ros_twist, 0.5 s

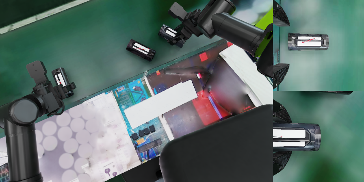R 518 -310 25, 32 20 -93, 53 -85 0, 59. L 467 284 134, 37 -1 -93, -3 -100 0, 81. Camera 158 75 978, 19 -9 -98, -44 -90 0

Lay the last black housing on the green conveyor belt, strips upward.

right_twist: {linear: {x: -0.001, y: 0.000, z: -0.012}, angular: {x: 0.00, y: 0.00, z: 0.00}}
right_gripper: {position: 0.051}
left_twist: {linear: {x: 0.000, y: 0.000, z: 0.000}, angular: {x: 0.00, y: 0.00, z: 0.00}}
left_gripper: {position: 0.081}
